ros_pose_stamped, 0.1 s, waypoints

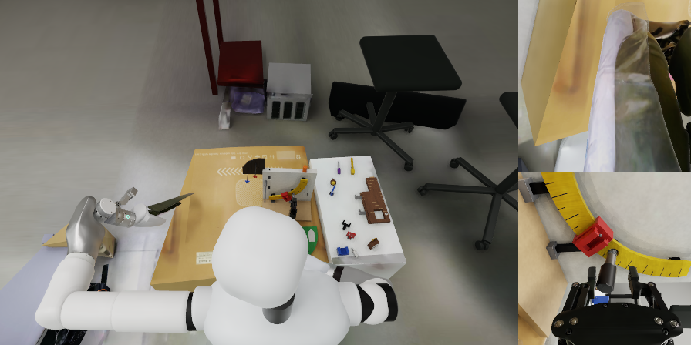R 479 -120 72, 98 -19 -9, 7 -11 99, 37. L 384 417 113, 19 -48 -86, 19 -84 51, 70. Camera -160 33 1250, 56 -1 -83, -4 -100 -1
right_pose: {position: {x: 0.4790, y: -0.1197, z: 0.0720}, orientation: {x: 0.590, y: 0.442, z: 0.454, w: 0.501}}
right_gripper: {position: 0.0372}
left_pose: {position: {x: 0.3837, y: 0.4174, z: 0.1130}, orientation: {x: 0.956, y: 0.120, z: 0.068, w: 0.259}}
left_gripper: {position: 0.0704}

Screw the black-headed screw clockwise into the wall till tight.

right_pose: {position: {x: 0.4785, y: -0.1200, z: 0.0709}, orientation: {x: 0.483, y: 0.521, z: 0.422, w: 0.563}}
right_gripper: {position: 0.0381}
left_pose: {position: {x: 0.3840, y: 0.4179, z: 0.1132}, orientation: {x: 0.956, y: 0.121, z: 0.068, w: 0.259}}
